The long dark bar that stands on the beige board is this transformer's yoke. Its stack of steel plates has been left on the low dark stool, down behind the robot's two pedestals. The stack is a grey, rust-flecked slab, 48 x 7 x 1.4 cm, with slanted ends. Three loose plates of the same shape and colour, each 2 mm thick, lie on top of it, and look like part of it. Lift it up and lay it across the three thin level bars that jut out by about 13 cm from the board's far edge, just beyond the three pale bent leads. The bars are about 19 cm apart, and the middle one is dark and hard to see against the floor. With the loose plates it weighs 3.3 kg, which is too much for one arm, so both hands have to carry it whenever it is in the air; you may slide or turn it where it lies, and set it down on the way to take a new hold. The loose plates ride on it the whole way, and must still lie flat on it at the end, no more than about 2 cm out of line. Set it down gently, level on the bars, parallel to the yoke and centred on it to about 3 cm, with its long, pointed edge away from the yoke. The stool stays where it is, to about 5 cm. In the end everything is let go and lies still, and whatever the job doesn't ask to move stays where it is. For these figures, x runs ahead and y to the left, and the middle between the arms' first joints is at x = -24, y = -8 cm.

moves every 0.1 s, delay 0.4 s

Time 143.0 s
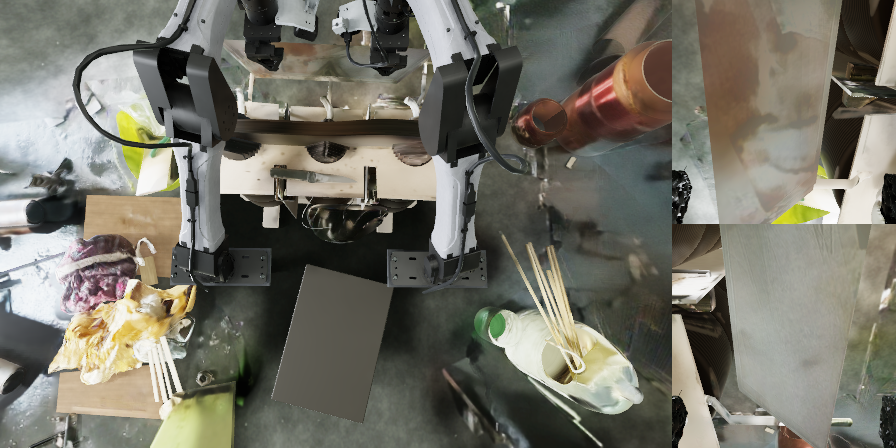C583 R527664358506600502504497600094 L471664361503600496496496400093

R499502501 L499503500
R499502501 L499503500
R499502501 L499503500
R499502501 L500503500
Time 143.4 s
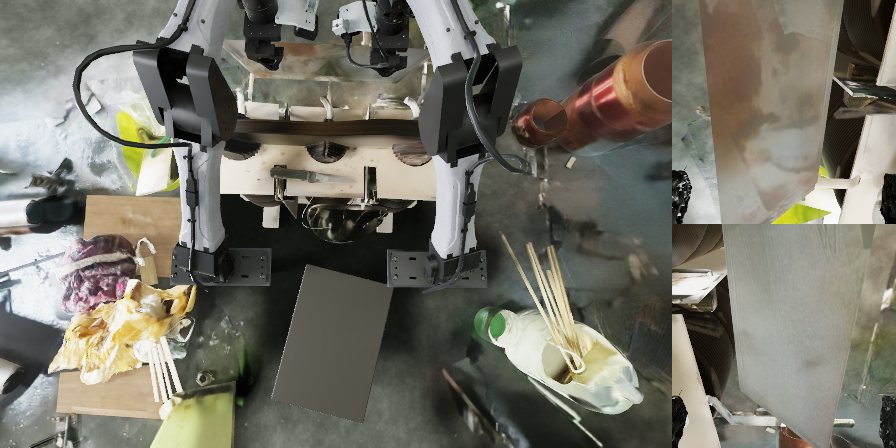C583 R527665357506600502504498600094 L471664361503600496496496400093

R499502501 L500503500
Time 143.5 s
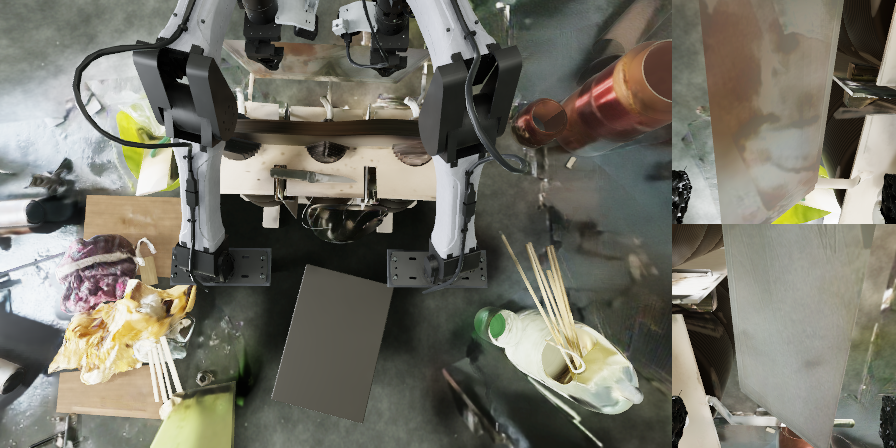C583 R527665357506600502504498600094 L471664361503600496496496400093

done
